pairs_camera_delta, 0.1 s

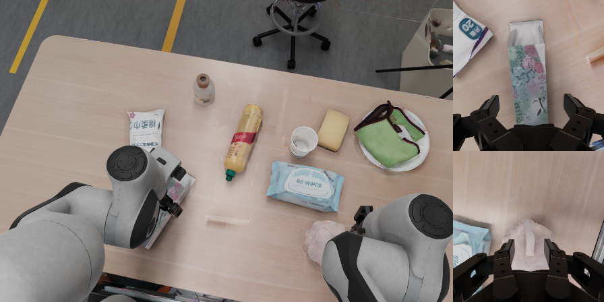R 305 210 844, 0 35 94, -1 94 -35, 40. L -173 127 930, -1 33 95, 82 55 -18, 85. Camera 1010, 0 -34 -94

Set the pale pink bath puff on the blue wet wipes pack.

R: grip=-1 | L: position x=+1 y=+9 z=+15 rotation rx=-0.6 ry=-0.4 rz=-2.4
